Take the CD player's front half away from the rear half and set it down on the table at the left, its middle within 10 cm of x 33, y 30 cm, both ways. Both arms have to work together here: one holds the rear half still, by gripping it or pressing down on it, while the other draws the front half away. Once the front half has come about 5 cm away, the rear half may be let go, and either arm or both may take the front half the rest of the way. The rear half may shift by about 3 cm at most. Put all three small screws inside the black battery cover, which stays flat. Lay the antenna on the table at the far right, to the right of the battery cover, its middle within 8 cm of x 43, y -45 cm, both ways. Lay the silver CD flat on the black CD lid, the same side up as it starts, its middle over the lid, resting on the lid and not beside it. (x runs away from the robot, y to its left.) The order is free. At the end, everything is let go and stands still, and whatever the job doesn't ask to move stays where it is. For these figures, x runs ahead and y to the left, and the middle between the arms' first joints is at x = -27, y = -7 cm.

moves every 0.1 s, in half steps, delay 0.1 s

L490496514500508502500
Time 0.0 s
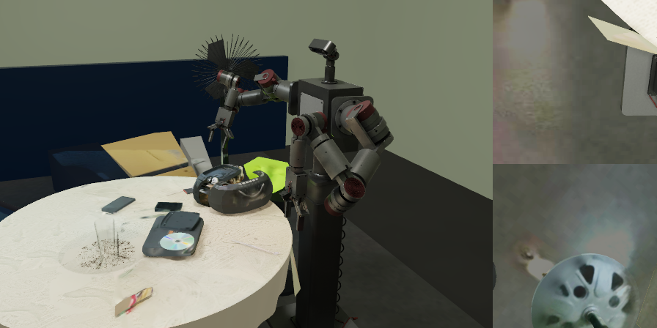C520 R457676806470595490416479551083e478633863 L540677589497600503465497593083e579631560

L478490524500514506500
L456482556498532510500e462472506
L440476580498548514500e444460514
L428470590498554518500
L424468596500554518500
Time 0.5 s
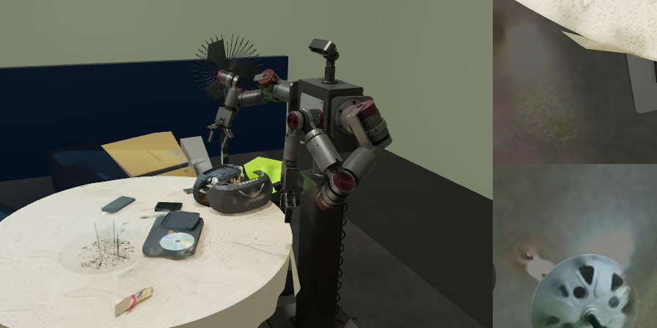C520 R456676806470595490416479550083e478633863 L533675600493600504488495599083e572628563

L424468600500556516500
L426470600500556516500e434466546
L432472592500548516500e446466540
L438472578498542516500
L456478554498530512500
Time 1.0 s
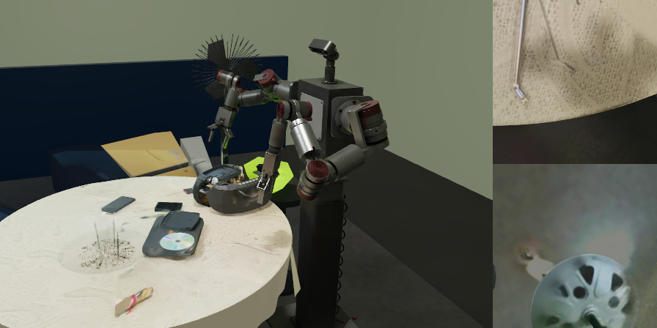C520 R456676806470595490416479550083e478633863 L515669628483598511542497591083e554622575

L472484534500516506500
L484490512500506504500
L492494502
L494496496
L494496496
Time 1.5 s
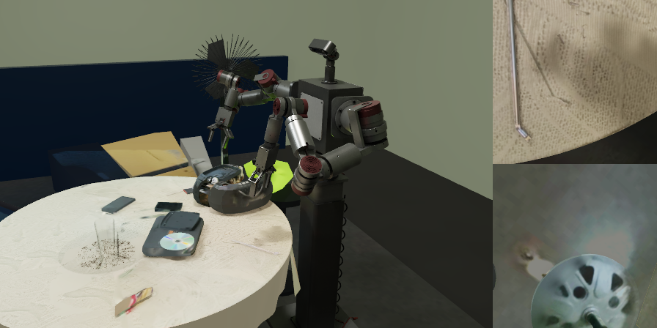C520 R456676806470595490416479550083e478633863 L510667635481597514553499585083e550621580

L496494496
L496494496
L496496496
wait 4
L502514488498500496460
L506528476496500494460
L512556450494500488460
L516580428490500482473
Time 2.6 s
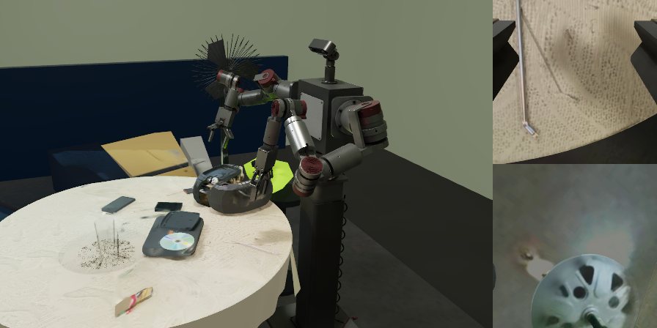C520 R456676806470595490416479550083e478633863 L510670631483598511554500584046e552622578

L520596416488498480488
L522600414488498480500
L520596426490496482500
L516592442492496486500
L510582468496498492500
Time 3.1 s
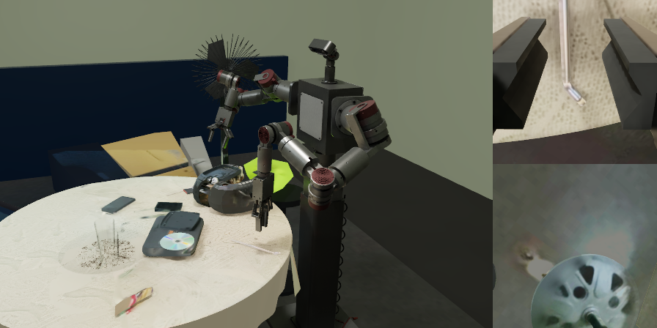C520 R456676806470595490416479550083e478633863 L514694612498600502553499585027e560629573

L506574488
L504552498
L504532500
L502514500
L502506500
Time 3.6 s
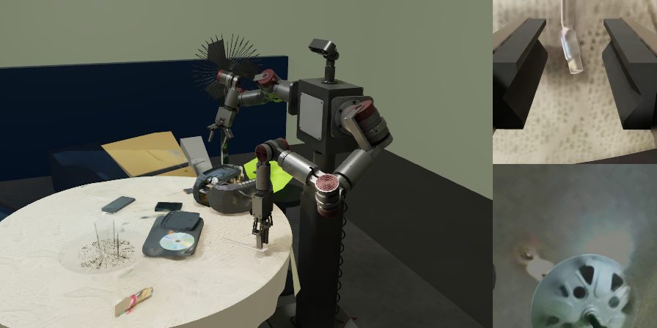C520 R456676806470595490416479550083e478633863 L514707609500600501552499585027e564634573

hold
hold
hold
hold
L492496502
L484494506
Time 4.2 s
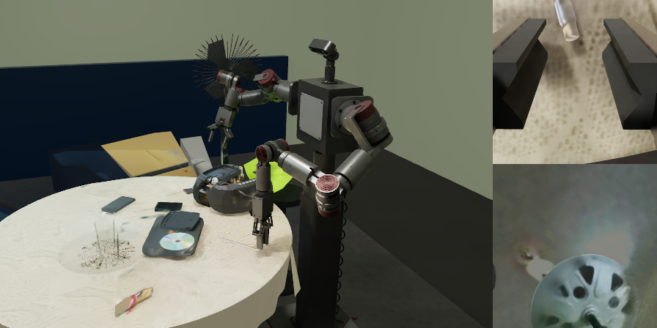C520 R456676806470595490416479550083e478633863 L515708609500600501552499585027e564634573

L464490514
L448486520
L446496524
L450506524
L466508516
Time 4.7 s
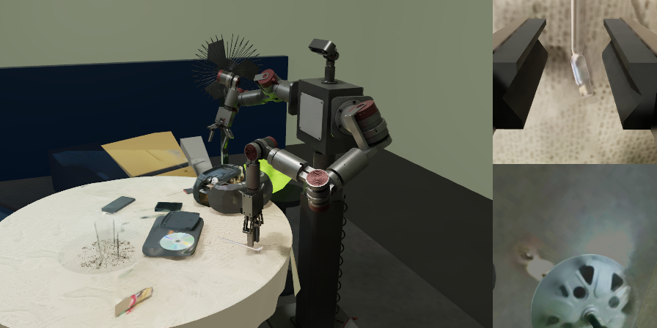C520 R456676806470595490416479550083e478633863 L505707613501600501552499585027e557632579

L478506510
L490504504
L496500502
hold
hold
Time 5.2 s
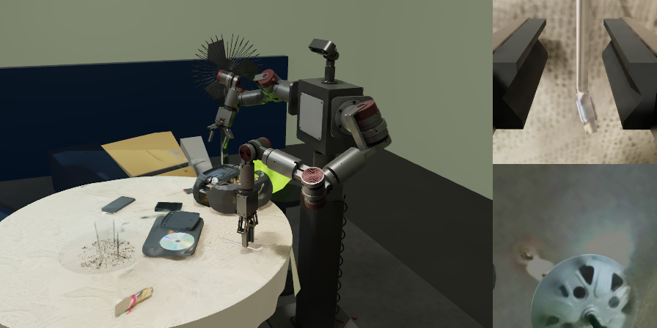C520 R456676806470595490416479550083e478633863 L501708614501600501552499585027e554631582

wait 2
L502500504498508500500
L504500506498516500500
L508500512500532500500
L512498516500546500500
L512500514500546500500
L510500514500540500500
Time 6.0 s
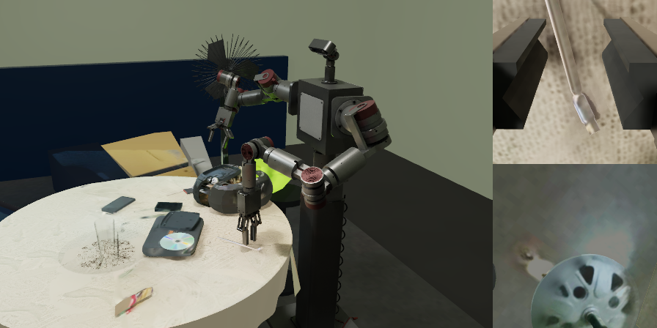C520 R456676806470595490416479550083e478633863 L503708617500600500574500567027e554631582

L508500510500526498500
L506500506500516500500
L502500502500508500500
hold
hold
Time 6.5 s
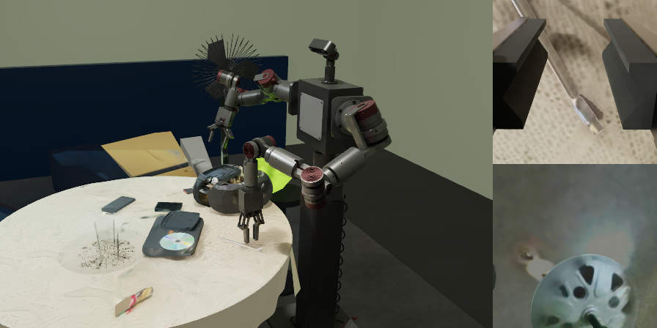C520 R456676806470595490416479550083e478633863 L504708619500600500585499552027e554631582

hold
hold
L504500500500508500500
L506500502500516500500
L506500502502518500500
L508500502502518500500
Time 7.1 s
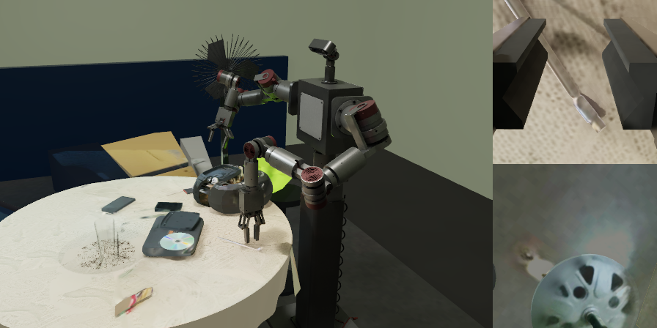C520 R456676806470595490416479550083e478633863 L505708619500600501589499545027e554631582

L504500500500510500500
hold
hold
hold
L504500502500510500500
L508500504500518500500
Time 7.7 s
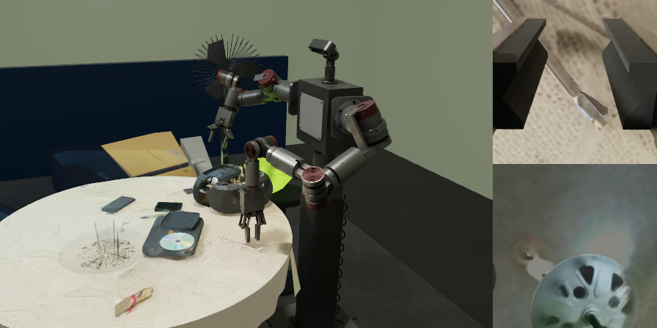C520 R456676806470595490416479550083e478633863 L505707620500600501592499540027e554630581

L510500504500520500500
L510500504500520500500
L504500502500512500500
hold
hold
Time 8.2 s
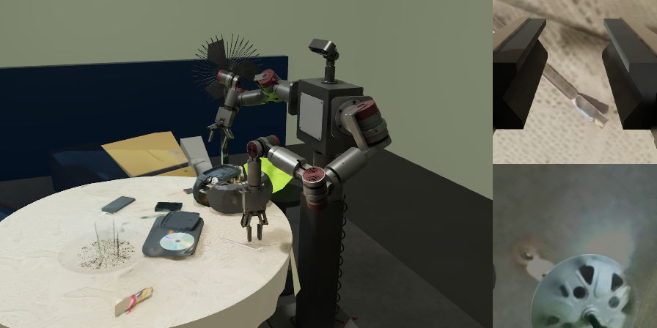C520 R456676806470595490416479550083e478633863 L507707621500600501597500524027e555630580

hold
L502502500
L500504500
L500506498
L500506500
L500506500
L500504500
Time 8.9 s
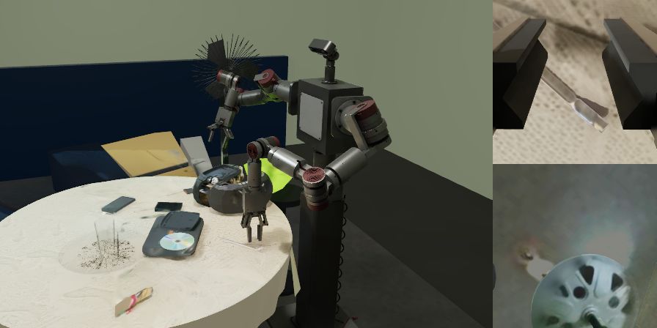C520 R456676806470595490416479550083e478633863 L507708621500600501597499524027e555631580

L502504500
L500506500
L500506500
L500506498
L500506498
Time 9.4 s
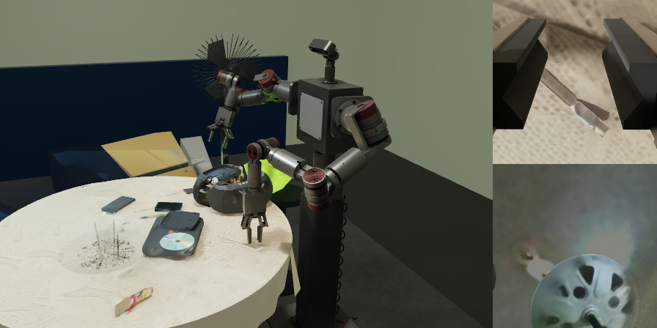C520 R456676806470595490416479550083e478633863 L507709621500600501597499524027e555631580

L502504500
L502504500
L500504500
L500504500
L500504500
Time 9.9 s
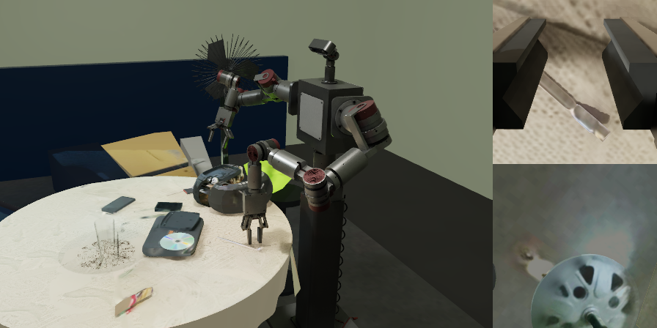C520 R456676806470595490416479550083e478633863 L507711621500600501597499524027e556632580

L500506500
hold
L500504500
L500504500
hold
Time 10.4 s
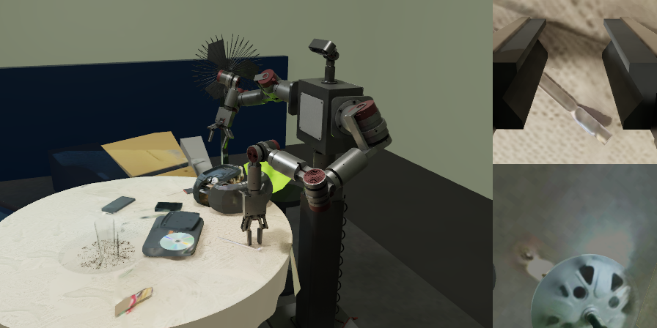C520 R456676806470595490416479550083e478633863 L507711620500600501597499524027e556632580

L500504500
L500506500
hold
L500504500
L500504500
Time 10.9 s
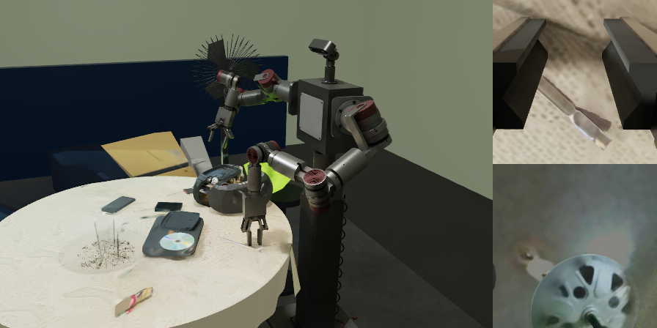C520 R456676806470595490416479550083e478633863 L507712620500600501597499525027e556632581

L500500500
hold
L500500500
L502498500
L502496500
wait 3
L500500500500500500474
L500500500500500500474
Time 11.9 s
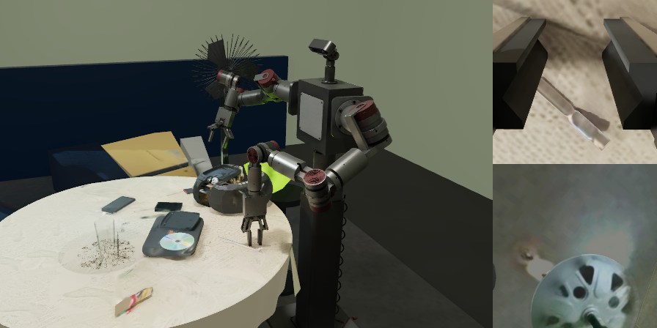C520 R456676806470595490416479550083e478633863 L507712620500600501597499524021e556632581

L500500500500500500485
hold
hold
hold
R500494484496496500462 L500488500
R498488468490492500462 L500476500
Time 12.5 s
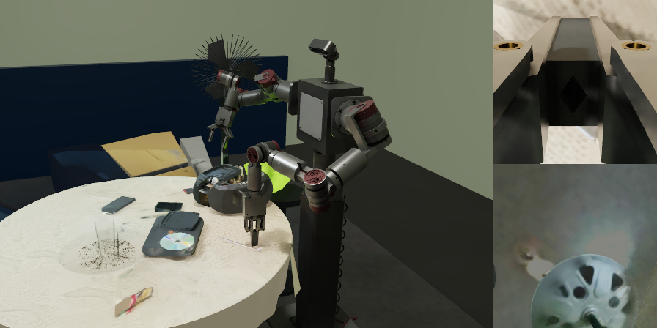C520 R457676806470595489416479550078e478633863 L507712620501600501597499524000e556632580

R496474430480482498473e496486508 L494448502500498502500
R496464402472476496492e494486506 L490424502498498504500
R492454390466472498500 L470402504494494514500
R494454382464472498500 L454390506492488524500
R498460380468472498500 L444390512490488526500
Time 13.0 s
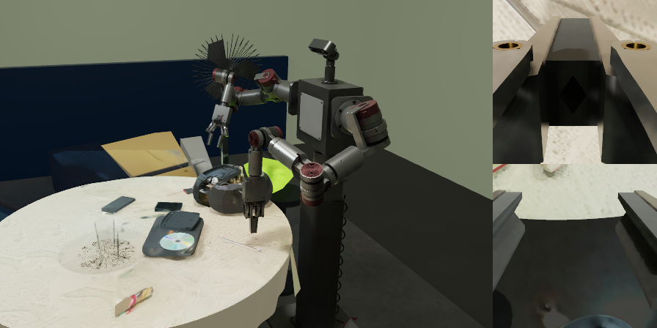C520 R455669787475591467408488538045e477632863 L506698620497600498596503528000e553626580

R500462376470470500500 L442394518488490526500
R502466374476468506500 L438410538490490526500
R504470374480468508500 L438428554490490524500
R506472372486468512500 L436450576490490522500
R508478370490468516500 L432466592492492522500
